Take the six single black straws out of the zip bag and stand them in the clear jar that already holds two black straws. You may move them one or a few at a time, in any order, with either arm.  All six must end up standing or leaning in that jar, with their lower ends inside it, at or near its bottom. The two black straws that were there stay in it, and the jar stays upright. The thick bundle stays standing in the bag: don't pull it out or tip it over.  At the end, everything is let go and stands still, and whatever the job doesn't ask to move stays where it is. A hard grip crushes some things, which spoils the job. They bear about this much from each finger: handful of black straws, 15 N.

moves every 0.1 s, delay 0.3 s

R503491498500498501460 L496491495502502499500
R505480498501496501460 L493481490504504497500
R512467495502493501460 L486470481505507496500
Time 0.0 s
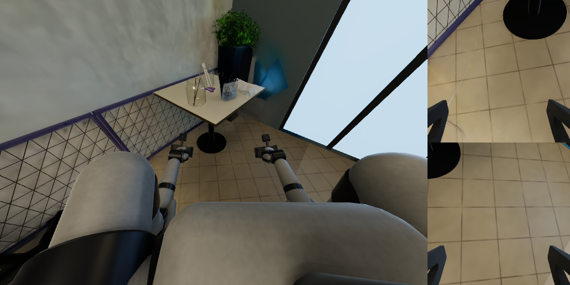C545 R580656387511567573598482501082e573603270 L445655388491566575599516498089e452603268

R516461491501491502473 L482466474506509496500
R518457489501491502488 L481462471507510495500
R517455490502490501500 L483461470507511494500
R515455489502489502500 L484460470508511495500
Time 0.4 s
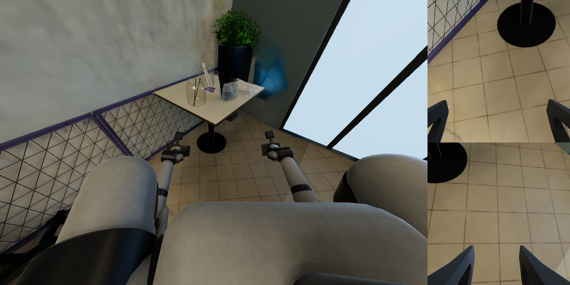C545 R584644386503565576598485509030e579602266 L440644382500560580599512491089e447604260

R516456488501489502500 L485459471508511495500
R516456489501490501500 L486460470508511494500
R514455489501489502500 L486458471508511494500
R513455489501489502500 L488458471508512495500
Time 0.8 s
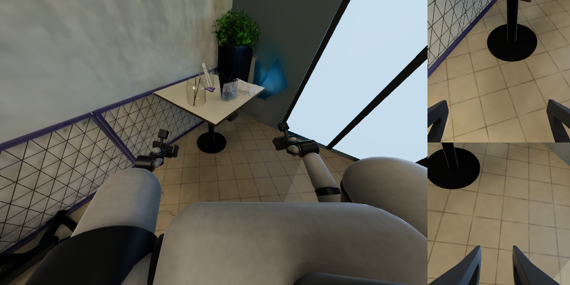C545 R592625382491563578597487522027e591597261 L432627370516551585597506478089e438602244

R514455489501490502500 L488458472508512495500
R512456489501489502500 L487458472508511494500
R514456489501489502500 L487457472508511494500
R514455490501489502500 L487456472509512495500
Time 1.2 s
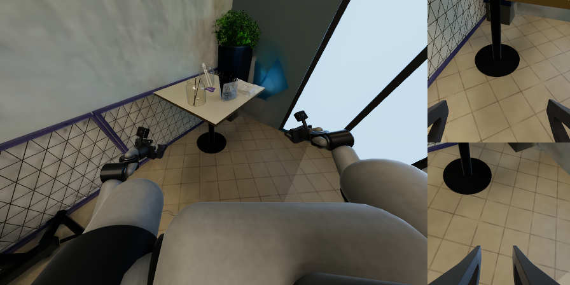C545 R600603377476559577593490537027e601589257 L423607357534537587593501463089e436600233

R513454490501489502500 L485457472509511494500
R515454491501490502500 L483459471508510494500
R515453491502490502500 L484457472508511495500e492492497
R514452492502490502500 L485457473509511495500e491491500
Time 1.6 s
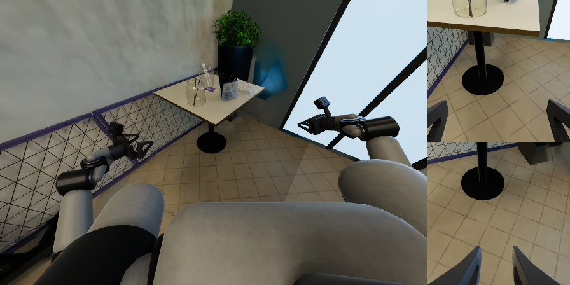C545 R605587373464558574587493548027e608582256 L418590347548525584587499451089e435598229

R514454492502490502500 L485457474508510495500
R510462494502492501500 L488465479507508496500
R509470496501494501500 L491470485506507498500
R502483498501496501500 L497483492503505499500
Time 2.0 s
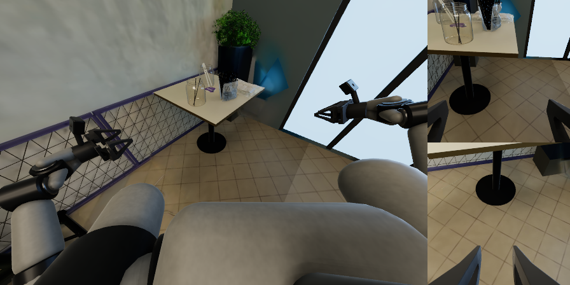C545 R612569369452554569580494560027e613573257 L410574335561511579579497439089e433595229

R500493500 L499491497
R497498500 L502495499
R497498500 L502496499
R497497501 L502496499
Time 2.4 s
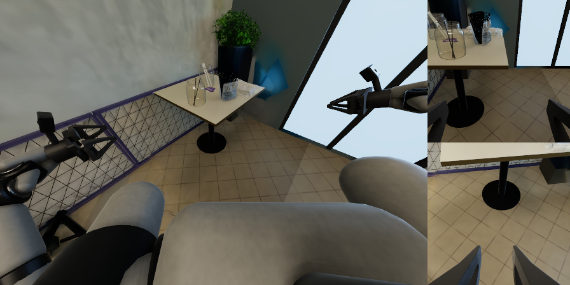C545 R615562368449553568577494563027e615569258 L407568332565506576576499435089e431594229

R498498500 L501497500
R498499500 L501497500
hold
hold
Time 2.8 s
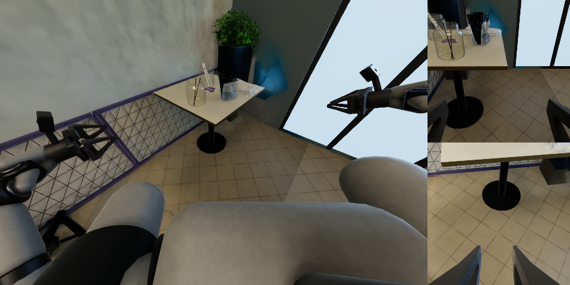C545 R615562368449553568577494563027e615569258 L408567331565506575576499435089e431594230

hold
B505501502
B510502503
B515503504
B518503504
B518503504
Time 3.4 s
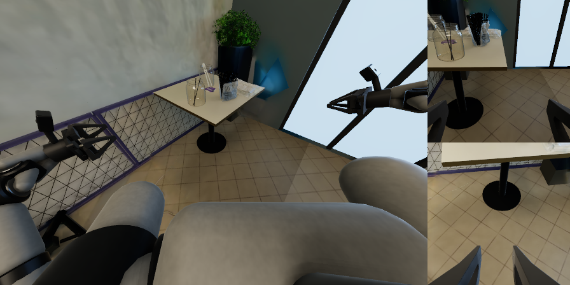C545 R614562369448553567577494564027e615569259 L408567332565506575576499434089e431594231

B519504505
B518504505
B519504505
B519504505
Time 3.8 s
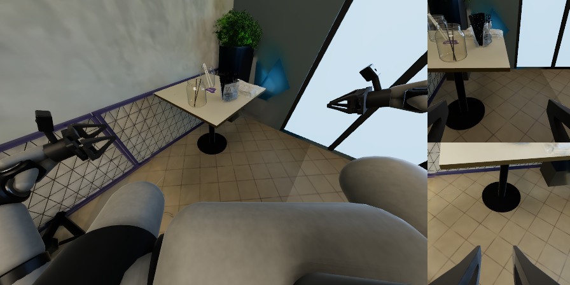C546 R617561367449553568577494563027e617568256 L410566331566506575575499434089e433593229

B519504506
B519504505
B519504505
B519504505
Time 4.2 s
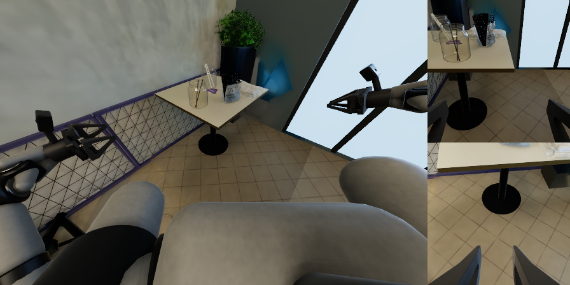C545 R619562365450553568578494562027e617569255 L411567332567506574574499433089e433594230

B518504505
B518503505
B518503505
B519503505
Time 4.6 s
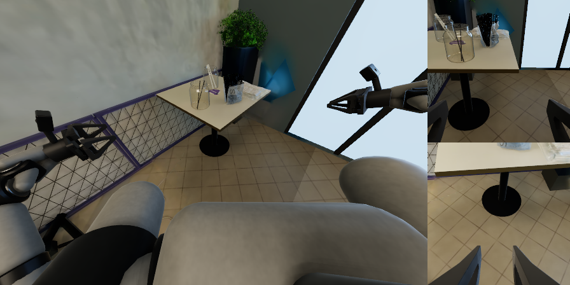C547 R615566368449553568578494563027e614573257 L408571334567506574575499433089e430598232

B519504506
B519504506
B519504505
B519504505
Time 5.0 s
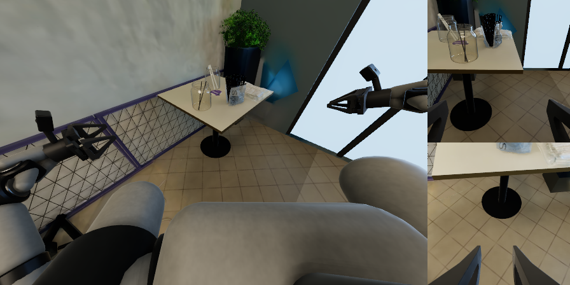C545 R619561365449553568578494563027e618568254 L412566331566506575575499433089e433593229

B519504505
B519504505
B519504505
B518504505
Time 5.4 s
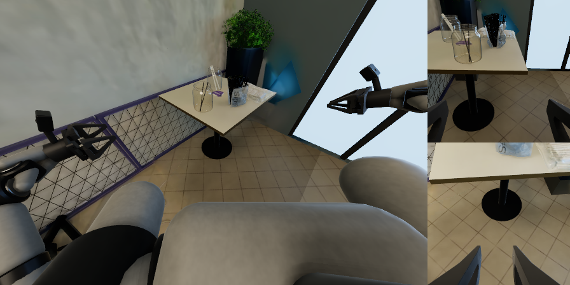C546 R619557367448553567577494564027e619564257 L412563330565506575576499435089e436590228

B518504505
B518504505
B519504505
B519503505
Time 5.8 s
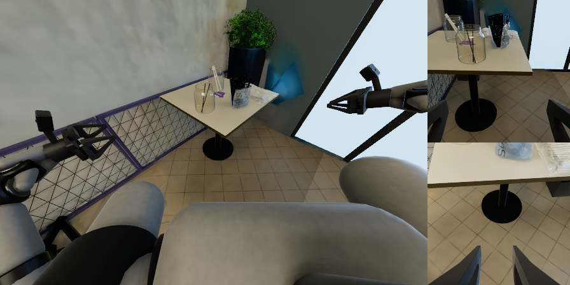C545 R614559370449553568577494563027e614566260 L407564334566506575575499434089e430591232

B519503505
B519503506
B519504506
B519504505
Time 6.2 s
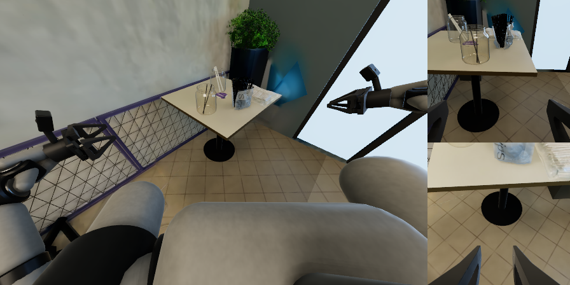C545 R619562365450553568578494562027e618569255 L412567332567506574574499433089e433594230

B519504505
B519504505
B518504505
B518504505
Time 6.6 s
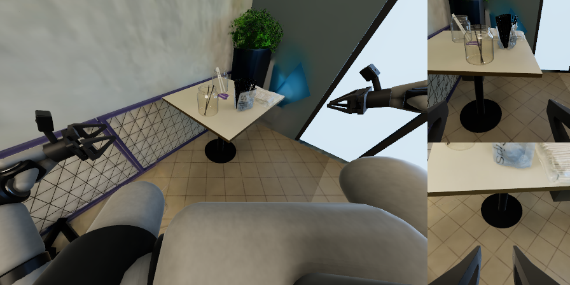C546 R616559365450553569578494562027e614566254 L409564333567506574574499433089e429591231

B518504505
B519504505
B519504505
B519504506
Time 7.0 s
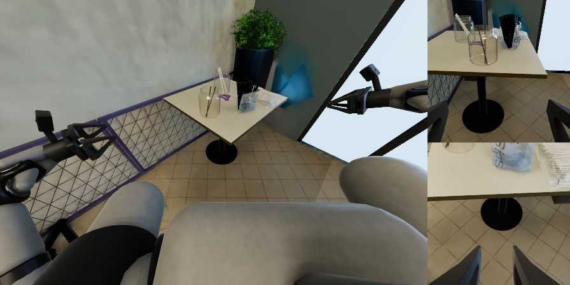C547 R616564365449553568577494563027e615571255 L409570330566506575575499434089e431597229

B519503505
B519503505
B519503505
B519504505
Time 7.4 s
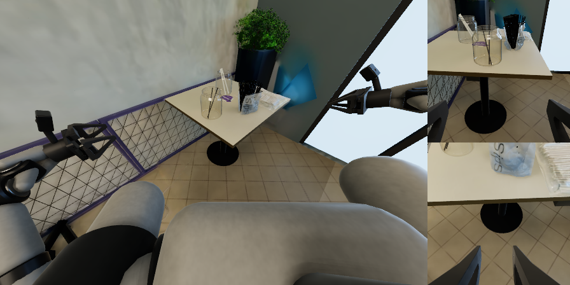C546 R618559364449553568577494563027e617566254 L411564328566506575575499434089e433591227

B519504505
B519504505
B519504505
B518504505
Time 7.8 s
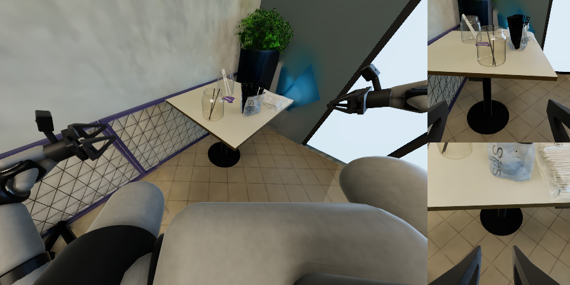C546 R616563366449553568577494563027e617570256 L410569330566506575575499434089e433596228

B518504505
B518504505
B519503506
B519503506
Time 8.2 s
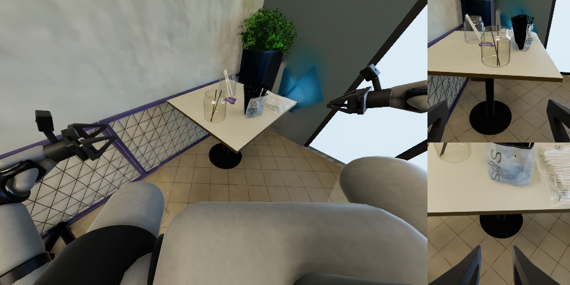C546 R617563365449553568577494563027e617570255 L411569330566506575575499434089e433596228

B519503505
B519504505
B519504505
B519504505
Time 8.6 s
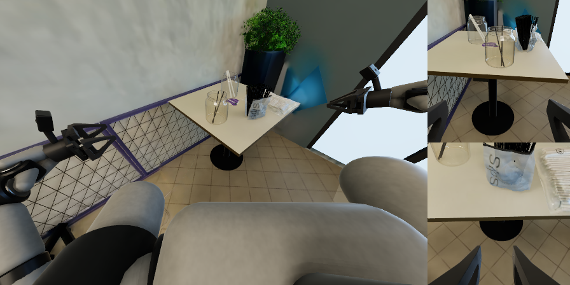C546 R616559364449553568577494563027e615567254 L409565329566506575575499434089e431592227

B519504505
B519504505
B519504505
B519504505
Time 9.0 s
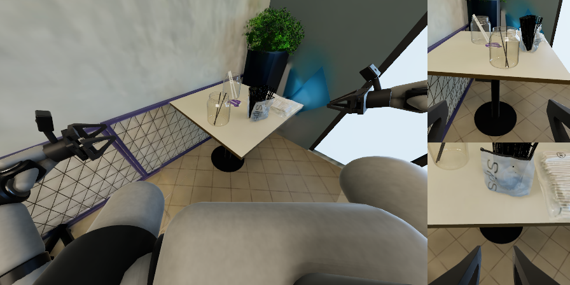C546 R618563366449553568578494563027e618570255 L412568331566506575575499434089e434595229

B519504505
B518503505
B518503506
B518503506
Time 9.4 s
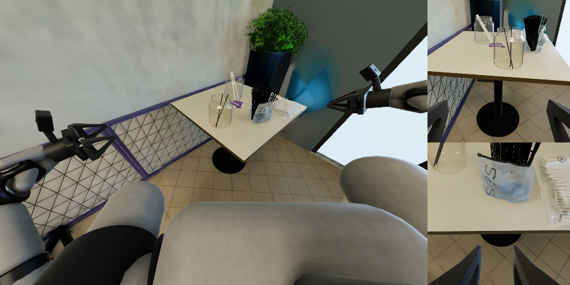C546 R617560366449553568578494563027e616567255 L410565332567506574575499433089e432592230

B519504505
B519504505
B519504505
B519504505
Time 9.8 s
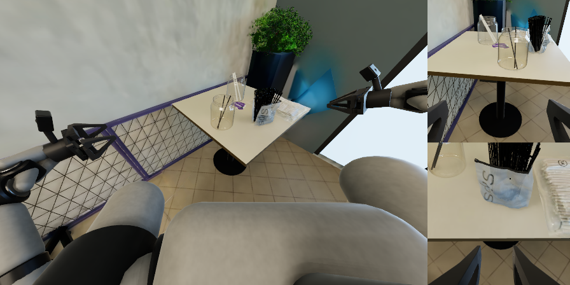C546 R617561364449553568578494563027e616569253 L410567330567506574575499433089e432594228

B519504505
B519504505
B519504505
B519503505
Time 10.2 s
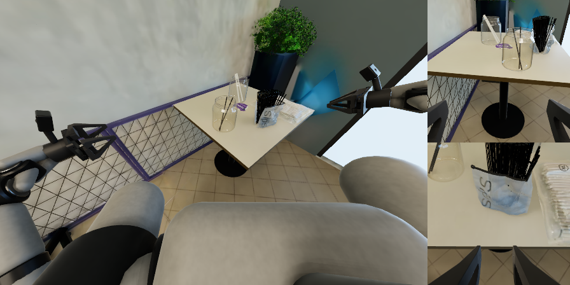C546 R617563366449553568577494563027e617570256 L411568330566506575575499434089e433595228

B519503506
B519503505
B519504505
B519504505
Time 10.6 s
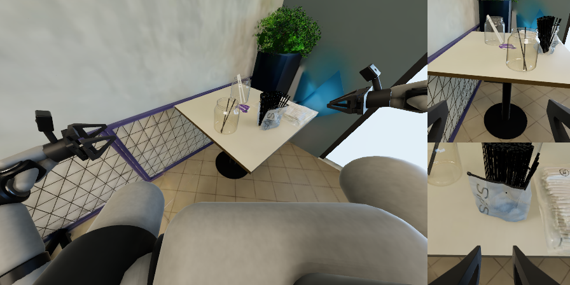C546 R617560362449553568577494563027e617567251 L410565326566506575575499434089e433592224

B519504505
B518504505
B518504505
B518504505
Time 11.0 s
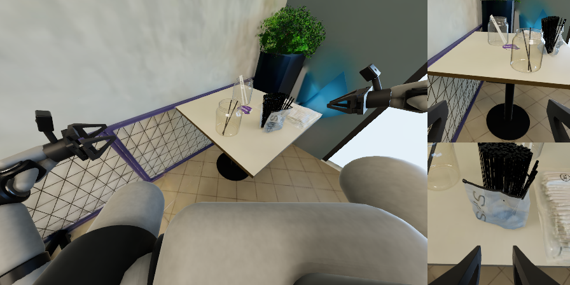C546 R618562365449553568578494562027e617569255 L411567331567506574575499433089e433594229

B519504506
B519503506
B519503505
B519503505
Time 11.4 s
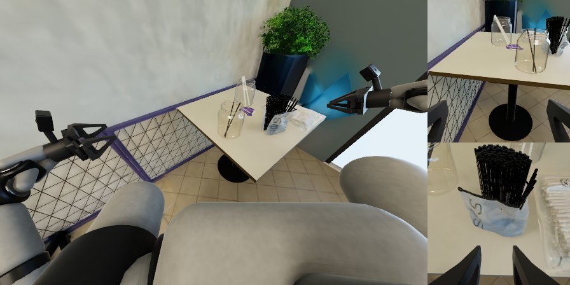C546 R616562363450553569578494562027e614569253 L409568331567506574574499433089e430595229

B519504505
B519504505
B519504505
B519504505
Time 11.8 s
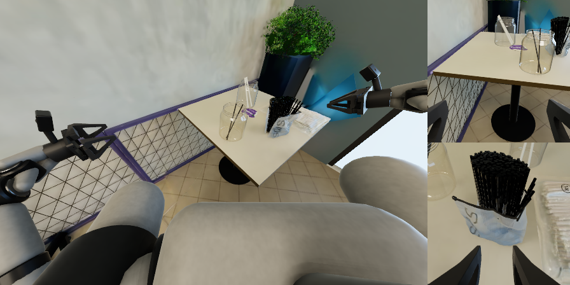C545 R617562364449553568578494563027e616569254 L410567330566506575575499434089e432594228

B519504505
B514503504
B509502502
hold
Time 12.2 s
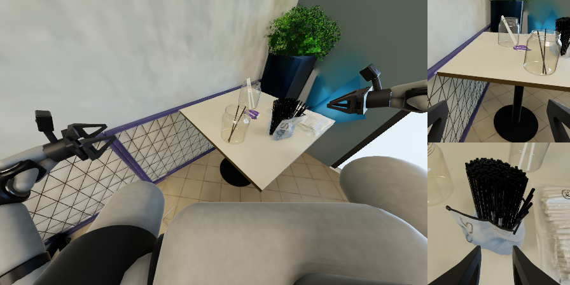C545 R618563366449553568578494563027e617571256 L411569332566506575575499434089e433596229

hold
hold
hold
R498505503
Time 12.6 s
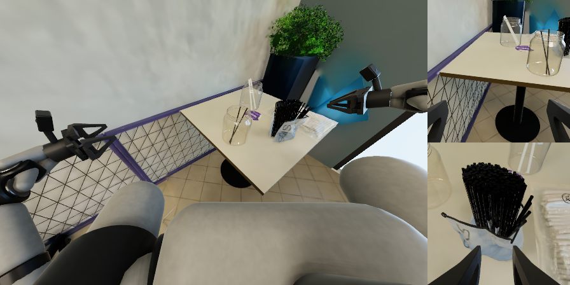C546 R620560362450553569578494562027e618568252 L413566331567506574574499433089e433593229

R495511506
R491518510499499500500
R490522512
R491521513
R492519514
R491516514
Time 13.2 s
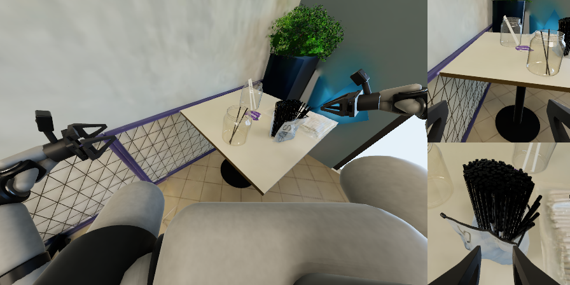C546 R616567366448554567577495564027e617569253 L413566331567506574574499433089e433593228

R492512514501500499500
R493508513
R494507513
R495506511
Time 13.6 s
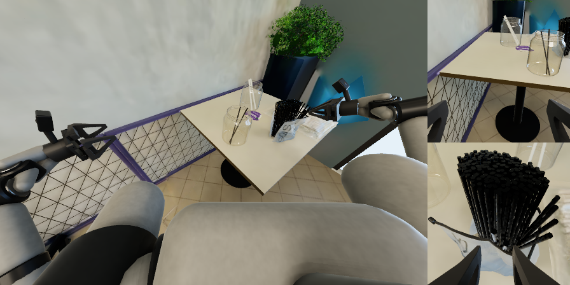C546 R611574371448554566576495564027e616571256 L413566331567506574574499433089e433593228

R497505510
R500503506500501500479
R502500503500501500479
R503499502501501500491
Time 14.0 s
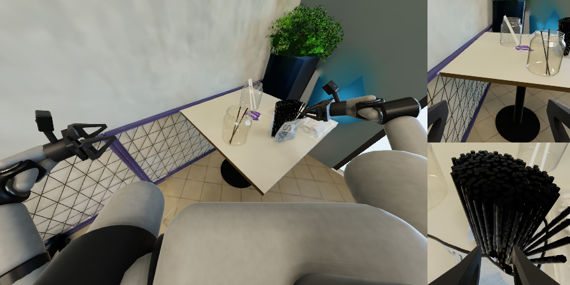C546 R608577375448554566576494564027e616571258 L413566331567506574574499433089e433593228

R502501501
R502501501
R502502501
R503490499
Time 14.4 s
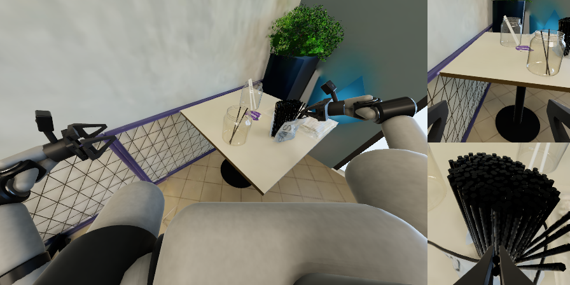C546 R608577376448553566576494565005e615571259 L413566331567506574574499433089e433593228

R503478497
R502459495
R500444493
R500437492
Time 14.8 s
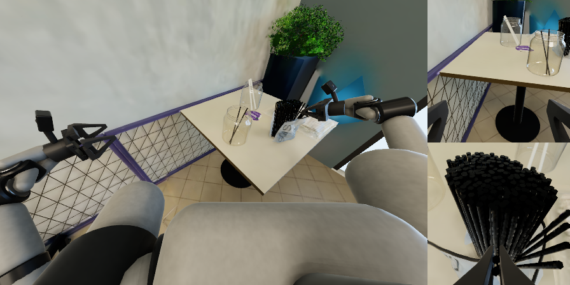C546 R610575375449553567578495563005e616569259 L413566331567506574574499433089e433593228

R500438492
R500440492
R501439491
R501439491
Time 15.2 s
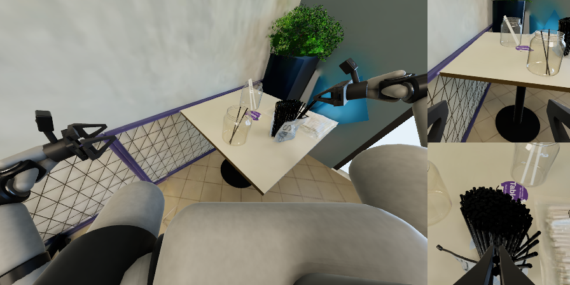C546 R610553373449553567577495563005e619560261 L413566331567506574574499433089e433593228

R499438491
R484443493500497499500
R470451494500496499500
R461470496500495499500
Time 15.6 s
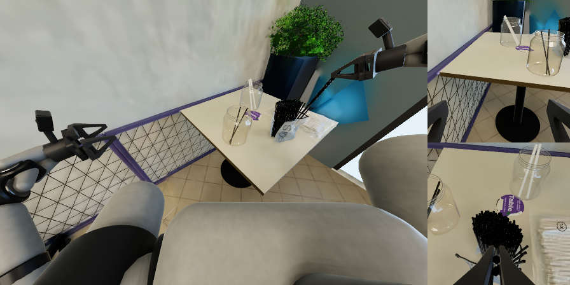C546 R611529370449553568577494563005e621546264 L413566331567506574574499433089e433593228

R461485498501495499500
R461496500500494499500
R474500501499496500500
R474500501500497500500
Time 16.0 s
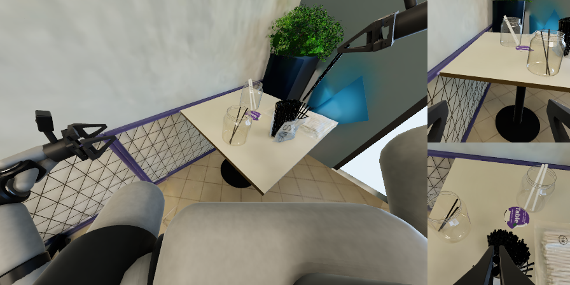C546 R598515368446554565573492567005e620536267 L413566331567506574574499433089e433593228

R468497501501496500500
R459500500500494500500
R473501500500496500500
R473499500501496499500
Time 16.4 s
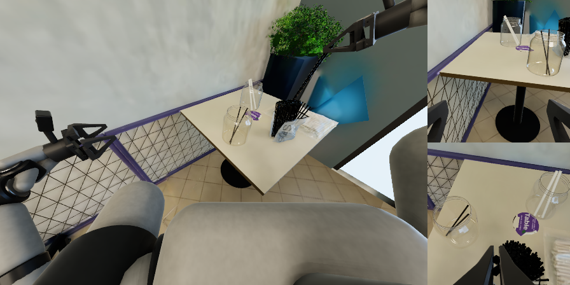C546 R585517370443555561569493572005e618536271 L413566331567506574574499433089e433593229

R467501501500496499500
R459502500500495499500
R474499500500497500500
R475498500501496500500e495495507
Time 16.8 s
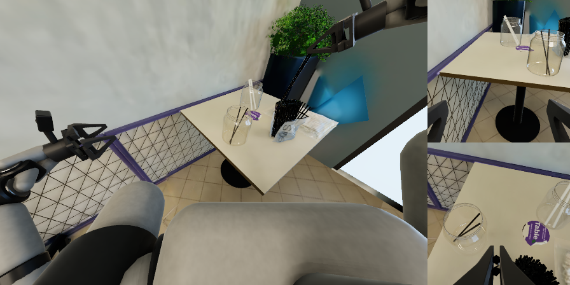C546 R575518371440555558566493575005e617536275 L413566331567506574574499433089e433593228

R468500501500496499500e493495509
R461502500500495500500
R474498500501497500500
R474499500500496499500
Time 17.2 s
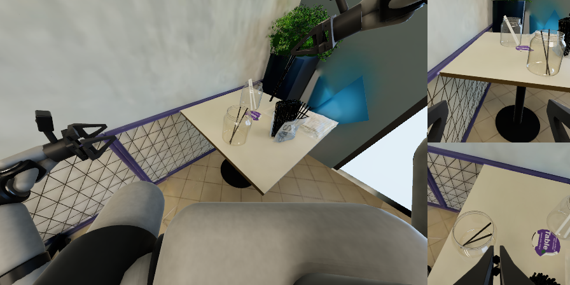C546 R563520371438556554562493578005e614536280 L413566331567506574574499433089e433593229

R469501501500496499500
R462500501501495500500
R475500501e493493507
R475499500500497499500e493490506
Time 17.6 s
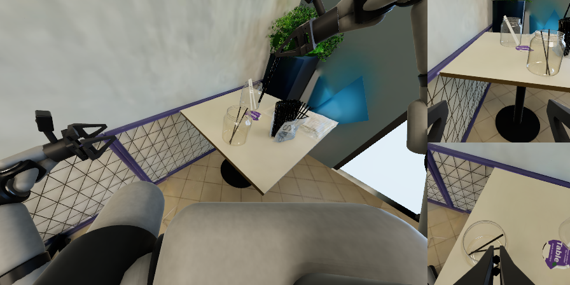C546 R550520372435556551557492582005e610535285 L413566331567506574574499433089e433593228

R476498501500497499500
R474498501501497500500
R477500501500497500500
R485501501e495493504
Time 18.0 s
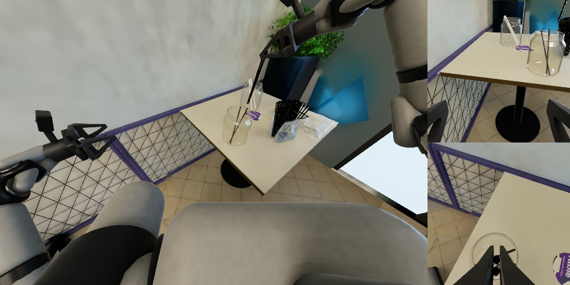C546 R540521373433557548553492584005e606534289 L413566331567506574574499433089e433593228

R488499501e497492501
R489498499501498500500
R491498500
R491500500
